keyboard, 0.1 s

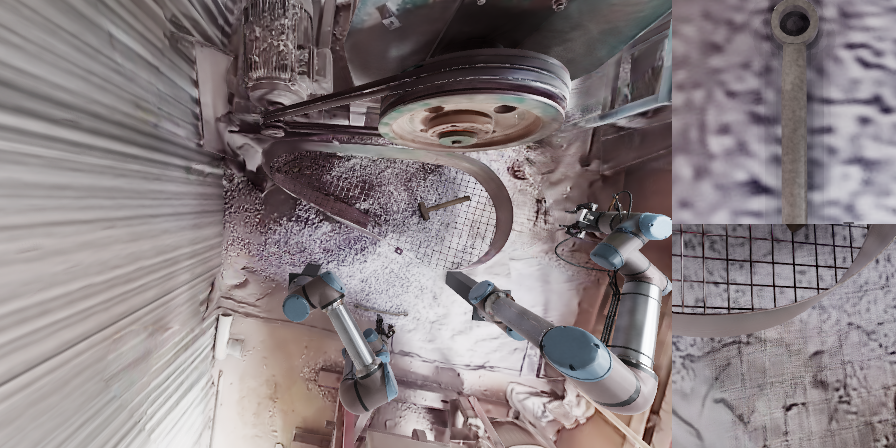R 888 1089 -75, 0 100 0, 32 0 95, 54. L 195 1607 -757, 3 96 26, 12 -26 96, 42. Camera 1723, -5 99 -9, 100 5 0

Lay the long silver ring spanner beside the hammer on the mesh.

L> d6 f11 w2 x1
